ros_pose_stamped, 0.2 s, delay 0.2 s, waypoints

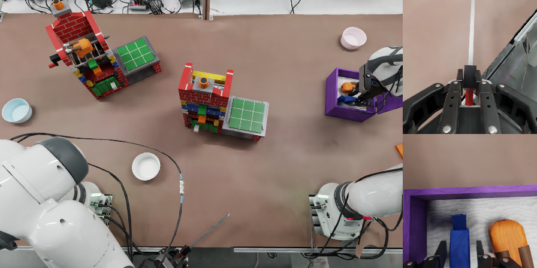R 445 -653 76, 6 21 -98, 98 -19 2, 42. L -190 88 88, 49 -51 -70, -76 -65 -6, 19. Camera -68 31 1063, 32 0 -95, 1 -100 0
right_pose: {position: {x: 0.4448, y: -0.6530, z: 0.0764}, orientation: {x: -0.766, y: -0.633, z: -0.090, w: 0.062}}
right_gripper: {position: 0.0422}
left_pose: {position: {x: -0.1904, y: 0.0879, z: 0.0879}, orientation: {x: 0.834, y: -0.395, z: 0.360, w: 0.136}}
left_gripper: {position: 0.0189}

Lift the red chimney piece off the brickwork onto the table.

right_pose: {position: {x: 0.4448, y: -0.6430, z: 0.1364}, orientation: {x: -0.769, y: -0.631, z: -0.088, w: 0.064}}
left_pose: {position: {x: -0.1897, y: 0.0876, z: 0.0883}, orientation: {x: 0.837, y: -0.395, z: 0.355, w: 0.136}}
left_gripper: {position: 0.0001}
